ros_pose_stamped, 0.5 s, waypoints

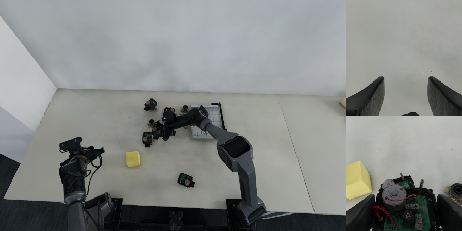R 362 98 104, 3 81 -58, 98 -13 -13, 64. L 197 386 171, 58 28 -77, 44 -90 0, 45. Camera -94 -2 937, 54 2 -84, 4 -100 0
right_pose: {position: {x: 0.3621, y: 0.0982, z: 0.1042}, orientation: {x: -0.689, y: -0.563, z: -0.301, w: 0.342}}
right_gripper: {position: 0.0644}
left_pose: {position: {x: 0.1972, y: 0.3864, z: 0.1708}, orientation: {x: -0.916, y: -0.210, z: -0.333, w: 0.079}}
left_gripper: {position: 0.0455}

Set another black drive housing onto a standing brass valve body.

right_pose: {position: {x: 0.4408, y: 0.1442, z: 0.0792}, orientation: {x: -0.661, y: -0.570, z: -0.355, w: 0.334}}
right_gripper: {position: 0.0502}
left_pose: {position: {x: 0.1974, y: 0.3863, z: 0.1706}, orientation: {x: -0.916, y: -0.210, z: -0.333, w: 0.079}}
